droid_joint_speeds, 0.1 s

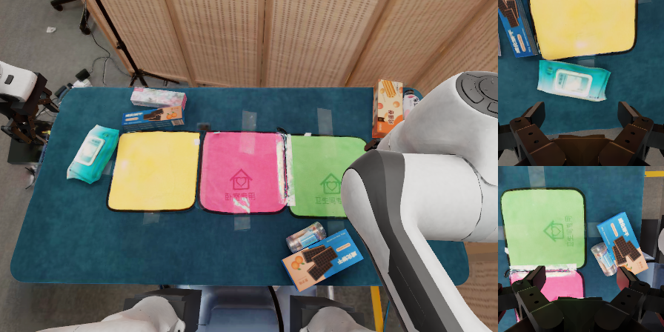R joints 0 -41 0 -154 -1 113 45, 332 -255 315, 1 -1 -100, -100 0 -1, 85. L joints 10 3 21 -121 -1 124 79, 479 526 256, 0 0 -100, -100 5 0, 85. Camera 152 -20 864, 36 3 -93, 5 -100 -1

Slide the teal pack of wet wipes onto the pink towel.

[0.00, 0.00, 0.00, 0.00, 0.00, 0.00, 0.00, 0.00, 0.18, 0.67, 0.00, 0.40, -0.28, 0.22, 0.32, 0.00]
